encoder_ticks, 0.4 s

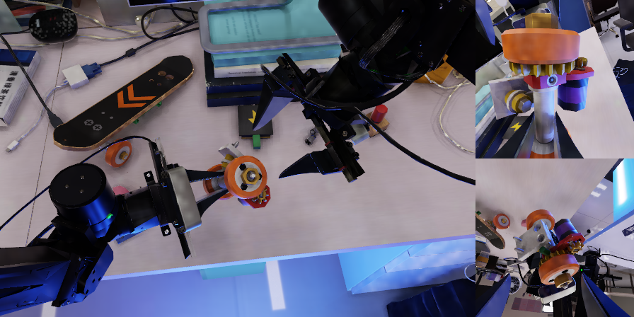R joints 23 105 103 -76 -38 95, 307 -52 212, -9 62 -78, -93 -33 -15, 68. L joints -25 102 33 63 48 35, 308 13 130, 27 -96 -8, -86 -21 -46, 18. Camera 77 17 605, 49 -5 -87, -11 -99 0
2307,3238,3224,1188,1619,3132,68,1761,3208,2424,2761,2595,2444,18

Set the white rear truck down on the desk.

2308,3238,3223,1196,1613,2651,68,1762,3214,2421,2770,2602,2967,0
